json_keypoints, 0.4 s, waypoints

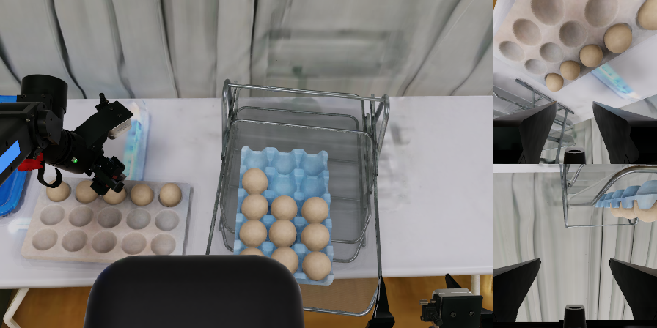R 250 -247 243, 99 2 -12, -2 100 1, 86. L 510 191 141, 34 -36 -87, 71 70 -1, 46. Camera -7 -5 856, 59 -4 -80, -3 -100 3
{"right": {"points": [131.0, -249.5, 256.9, 251.2, -299.6, 242.1, 249.0, -194.0, 243.3]}, "left": {"points": [468.6, 234.0, 245.2, 533.1, 214.1, 140.6, 486.0, 167.6, 141.4]}}

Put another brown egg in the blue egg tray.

{"right": {"points": [131.0, -249.5, 257.1, 251.2, -299.6, 242.3, 249.0, -194.0, 243.6]}, "left": {"points": [498.0, 370.1, 177.4, 562.8, 340.6, 75.5, 512.5, 299.2, 76.3]}}
